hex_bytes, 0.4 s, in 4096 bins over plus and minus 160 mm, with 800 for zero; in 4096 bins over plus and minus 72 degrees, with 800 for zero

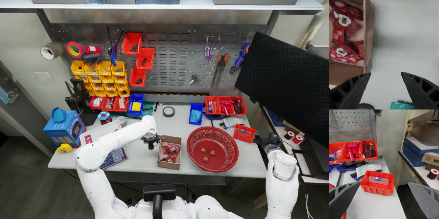R 589 860 558, 23 47 85, 97 0 -26, 77. L -98 981 590, 3 97 26, -100 3 0, 50. Camera 1120, -1 74 67, 100 2 0

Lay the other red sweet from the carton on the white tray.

8008008008008008000009B833282A8528C091359D
